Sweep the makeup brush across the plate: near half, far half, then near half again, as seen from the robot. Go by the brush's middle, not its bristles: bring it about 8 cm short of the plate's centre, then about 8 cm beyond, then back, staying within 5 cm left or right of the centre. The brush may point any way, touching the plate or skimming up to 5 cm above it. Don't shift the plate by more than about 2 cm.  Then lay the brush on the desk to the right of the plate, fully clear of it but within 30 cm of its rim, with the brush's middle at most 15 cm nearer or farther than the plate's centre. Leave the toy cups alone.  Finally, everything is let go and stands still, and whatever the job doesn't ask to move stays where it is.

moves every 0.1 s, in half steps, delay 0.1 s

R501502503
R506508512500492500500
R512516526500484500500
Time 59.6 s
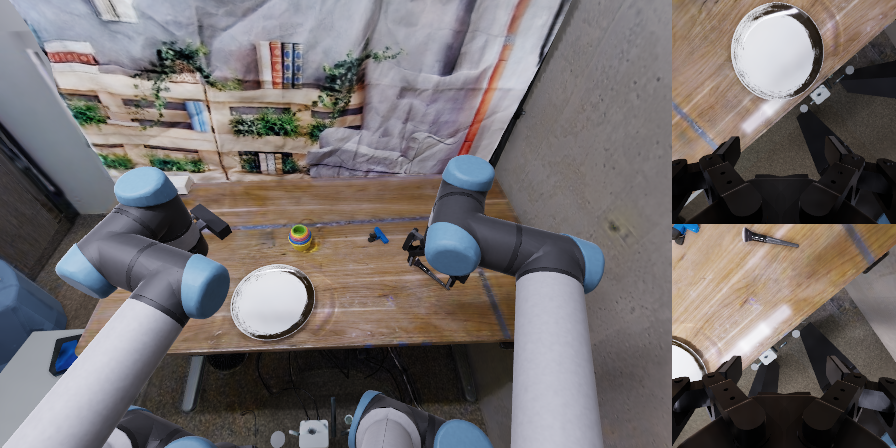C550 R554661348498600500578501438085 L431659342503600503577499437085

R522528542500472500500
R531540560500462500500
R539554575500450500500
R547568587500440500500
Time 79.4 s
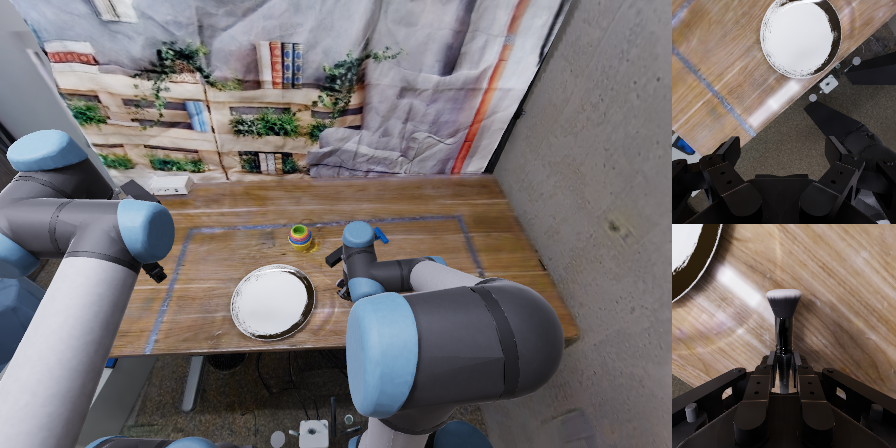C550 R515725370500600500575500566015 L406641341503600503577499437085

hold
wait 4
R497506501
R497512501
R499516502
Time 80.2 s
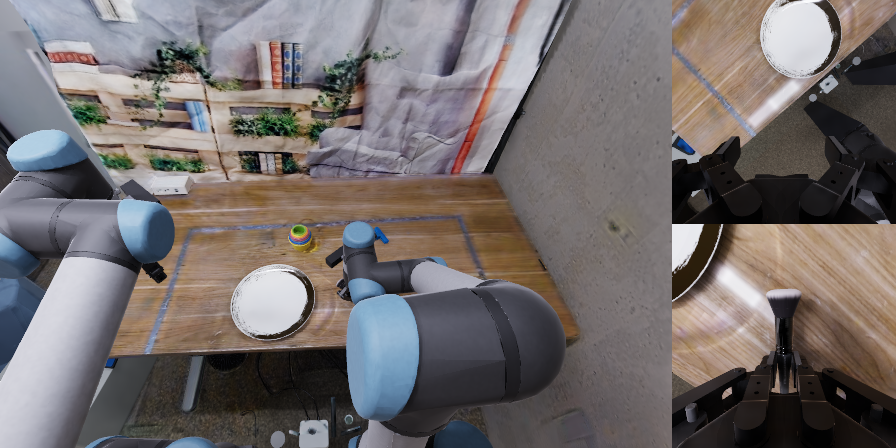C550 R515725369500600500575500566015 L406641341503600503577499437085

R500520500
R500520500
R501520498
R501520498
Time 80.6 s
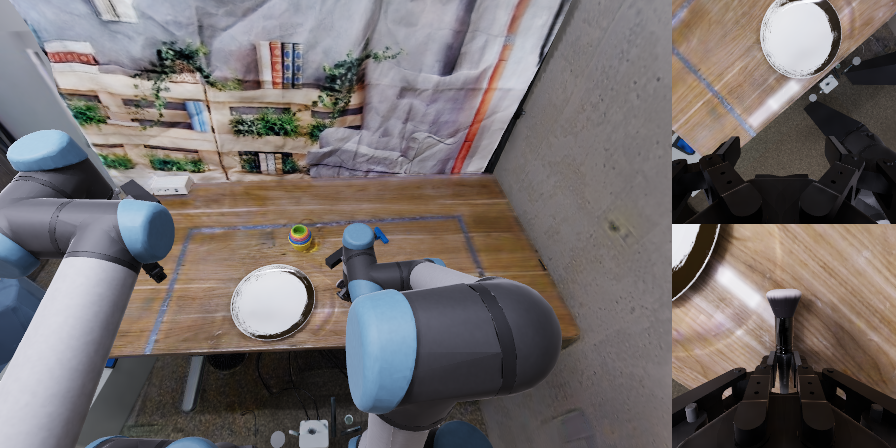C550 R514727370500600500575500566015 L406641341503600503577499437085

R501518498
R501516498
R501516498
R501514498
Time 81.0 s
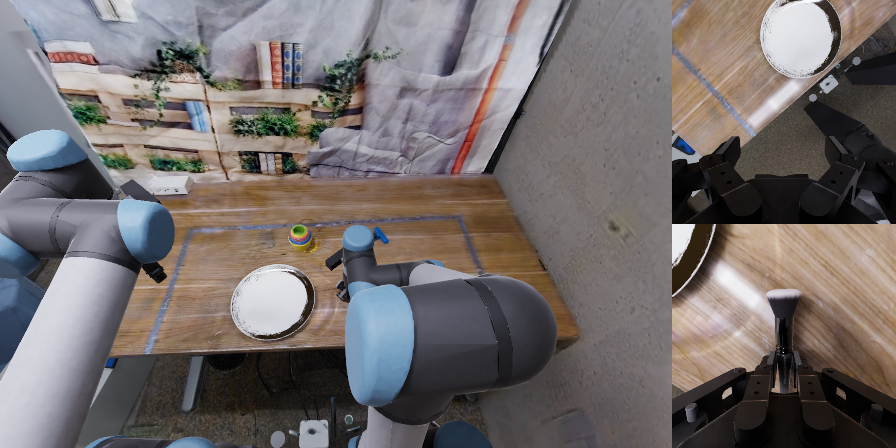C550 R514728370500600500575500566015 L406641341503600503577499437085

R501514498
R501514498
R501512498
R501512498
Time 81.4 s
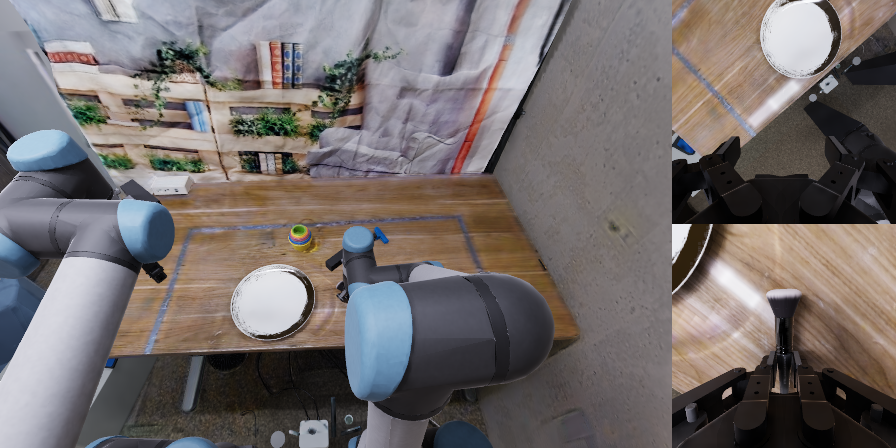C550 R514730370500600500575500566015 L406641341503600503577499437085

R502512496
R502512496
R502514496
R501514498
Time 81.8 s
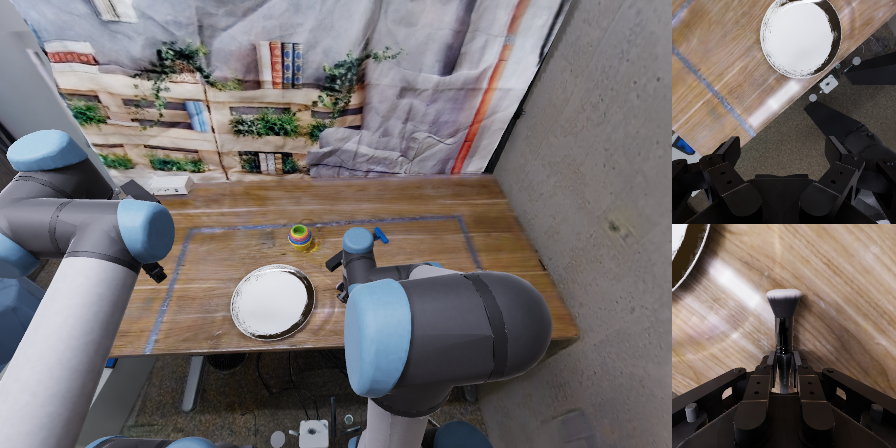C550 R514730370500600500575500566015 L406641341503600503577499437085

R501514498
R501510498
R501508498
R501506498
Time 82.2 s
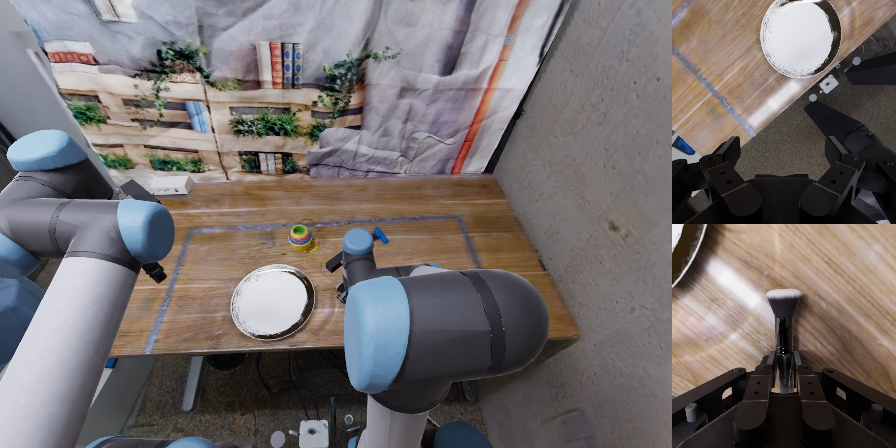C550 R514732370500600500575500566015 L406641341503600503577499437085

R501506498
R501504498
R501504498
hold
